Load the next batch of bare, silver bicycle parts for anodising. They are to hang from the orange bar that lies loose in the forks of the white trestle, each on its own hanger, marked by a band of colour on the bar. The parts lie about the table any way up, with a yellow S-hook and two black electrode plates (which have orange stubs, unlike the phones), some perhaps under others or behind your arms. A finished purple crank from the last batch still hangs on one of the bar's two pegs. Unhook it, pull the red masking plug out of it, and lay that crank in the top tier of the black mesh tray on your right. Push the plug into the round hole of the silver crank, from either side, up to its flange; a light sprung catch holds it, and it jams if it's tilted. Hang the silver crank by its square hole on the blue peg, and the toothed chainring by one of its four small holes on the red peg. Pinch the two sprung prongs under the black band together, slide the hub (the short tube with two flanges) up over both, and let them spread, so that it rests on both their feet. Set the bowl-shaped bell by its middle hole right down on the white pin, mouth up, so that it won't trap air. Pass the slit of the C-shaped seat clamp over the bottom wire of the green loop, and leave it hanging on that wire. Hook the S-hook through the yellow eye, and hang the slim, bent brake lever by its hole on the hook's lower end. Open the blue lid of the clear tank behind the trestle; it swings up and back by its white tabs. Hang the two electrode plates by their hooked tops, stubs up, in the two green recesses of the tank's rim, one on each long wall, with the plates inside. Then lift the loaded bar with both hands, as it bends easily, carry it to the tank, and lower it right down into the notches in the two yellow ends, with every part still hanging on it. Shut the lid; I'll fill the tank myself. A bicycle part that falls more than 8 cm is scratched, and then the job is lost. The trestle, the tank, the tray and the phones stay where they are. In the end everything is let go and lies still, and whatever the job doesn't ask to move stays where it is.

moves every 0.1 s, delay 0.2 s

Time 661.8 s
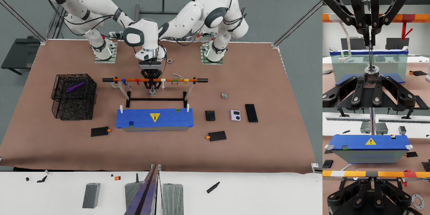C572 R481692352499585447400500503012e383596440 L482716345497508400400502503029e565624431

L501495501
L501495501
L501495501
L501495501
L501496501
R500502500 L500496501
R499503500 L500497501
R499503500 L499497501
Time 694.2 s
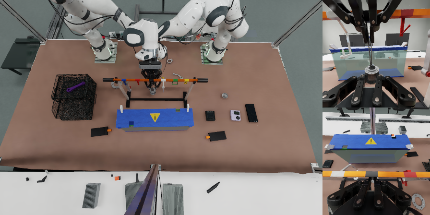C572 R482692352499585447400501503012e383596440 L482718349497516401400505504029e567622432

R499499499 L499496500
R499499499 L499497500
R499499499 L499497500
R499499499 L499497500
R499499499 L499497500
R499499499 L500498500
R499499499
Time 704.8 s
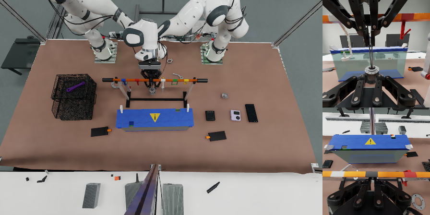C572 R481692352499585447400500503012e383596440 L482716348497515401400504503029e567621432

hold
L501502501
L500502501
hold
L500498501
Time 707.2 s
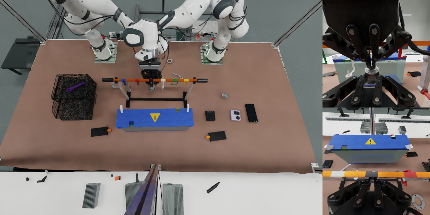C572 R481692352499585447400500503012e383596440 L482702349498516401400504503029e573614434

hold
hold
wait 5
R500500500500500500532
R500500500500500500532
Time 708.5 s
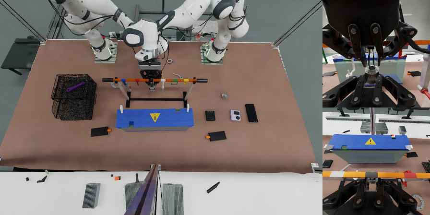C572 R481692351499585447400500502044e383596440 L482702349497516401400504503029e573614434

R502500502
R502500502
hold
hold
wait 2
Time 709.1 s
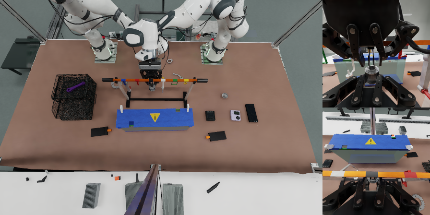C572 R481692352499585447400500502044e383596441 L482702349498516401400504503029e573614434

R500489506 L500503500
R500479512 L500505500
R499479512 L500505500
R498474513 L500506500
R496476513 L500507500
R496479513 L500507500
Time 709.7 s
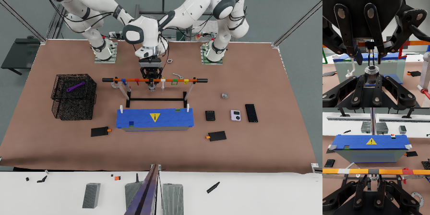C572 R482687355500585448400501503044e383595444 L482702349498516401400504503029e573614434

R495483511 L500508500
R495486509 L500508500
R495489507 L500508500
R495491506 L500508500
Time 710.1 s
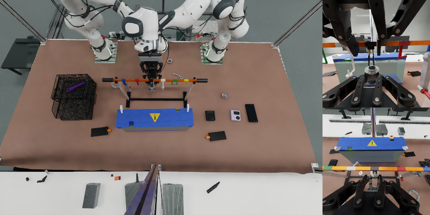C572 R482681358499585447400501503044e382593449 L482702349498516401400504503029e573614434

R495492506 L500508500
R496492506 L500508500
R496492506 L499506500
R496494504 L499502500
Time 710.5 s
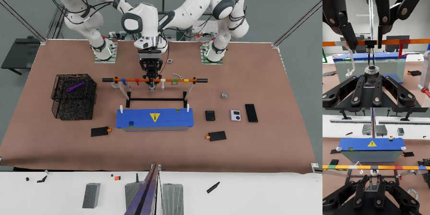C572 R482679360499585447400501503044e382592452 L482703349498516401400505503029e573614434

R496496502
R496498501
R496500501
R496500501
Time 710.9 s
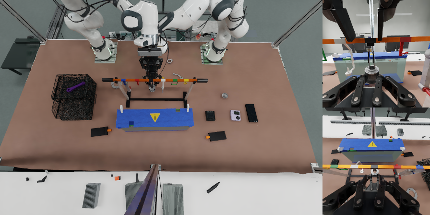C572 R482677361499585447400501503044e382592453 L482704348498516401400504503029e572615434

R496500500
R497499500
R497499499
R498499499
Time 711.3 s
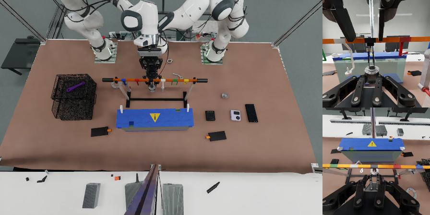C572 R482677361499585447400500502044e382592454 L482704348498516401400504503029e572615434

R498500499
hold
hold
hold
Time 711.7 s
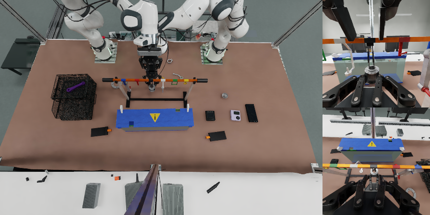C572 R481677361499585447400500502044e381592454 L482704349498516401400504503029e572615434

hold
hold
hold
hold
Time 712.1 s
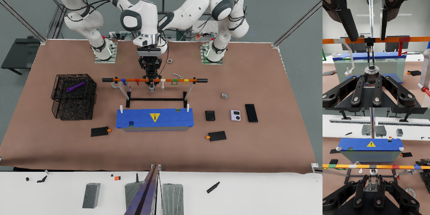C572 R481677361498585447400500503044e381592454 L482704349498516401400504503029e572615434

L501500500500500500523
L501500500500500500523
L501500500500500500523
L501500500500500500515
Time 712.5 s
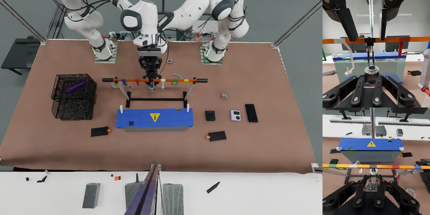C572 R481677361498585447400500502044e381592454 L482704349498516401400504503036e572615434

hold
L500498499
L499498499
L499498499
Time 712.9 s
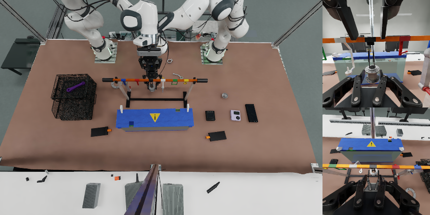C572 R481677361499585447400500502044e381592454 L482705349498516401400504503052e572615434

L499498499
L499498499
L499498500
L499498500
L499496511
L499495522
L500495522
L503495526
L507496526
L510496525
L511496524
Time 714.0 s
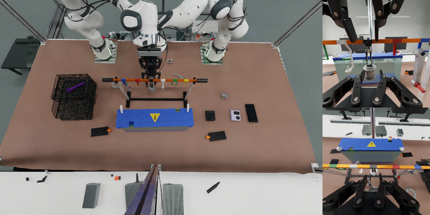C572 R481677361499585447400500502044e381592454 L479703354496514401400504505052e571615436

L512495521502498500500
L512495519502498500500
L513496517503498500500
L513497516503498500500
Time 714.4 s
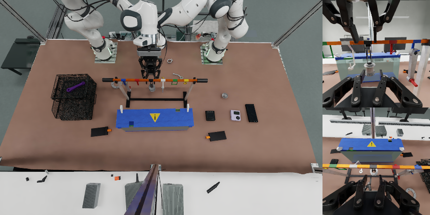C572 R481677361499585447400500502044e381592454 L479703359495513401400504505052e571614438

L513497516503498500500
L513497515502498499500
L512497513502498499500
L512498510502498499500
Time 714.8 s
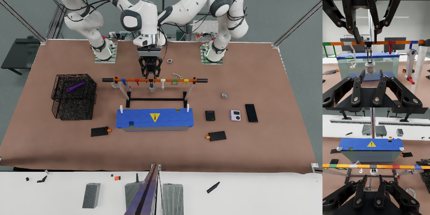C572 R481677361499585447400500502044e381592454 L479702362495514401400504505052e571613439

L512498508503497500500
L512498507503497500500
L512498506503497500500
L511498506502498500500
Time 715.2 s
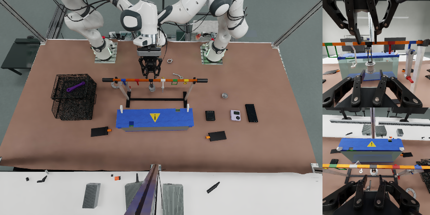C572 R481677361499585447400500502044e381592454 L479702363496514401400504505052e572613439

L509498505
L507498504
L505500502
L502501499
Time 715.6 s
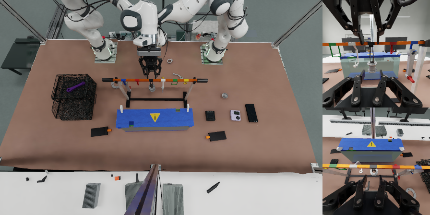C572 R481677361499585447400500502044e381592454 L482701365497515401400504504052e573612440

L501501498
L499502497
L499502498
L498502499
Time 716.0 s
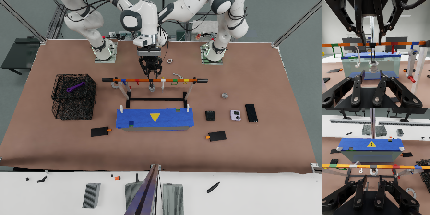C572 R481677361499585447400500502044e381592454 L483701365498515401400504503052e573611440

L497502500
L497502500
L497502500
L497501500
L498501499
L498512510506503497500
L498523521511506495500
L499524523512506494500
